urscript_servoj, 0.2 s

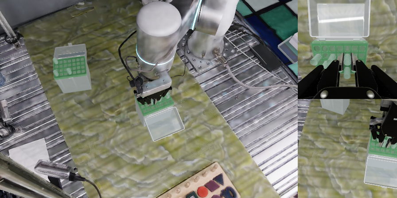R joints 21 -4 19 132 -2 45 -43, 394 193 152, 0 0 -100, 100 -9 0, 14. Camera 615 528 1008, -23 -37 -90, -88 48 2
servoj([0.3642, -0.0703, 0.3310, 2.2951, -0.0364, 0.7922, -0.7529])
rq_move(218)

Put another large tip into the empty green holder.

servoj([0.3637, -0.0702, 0.3309, 2.2898, -0.0320, 0.7830, -0.7555])
rq_move(255)
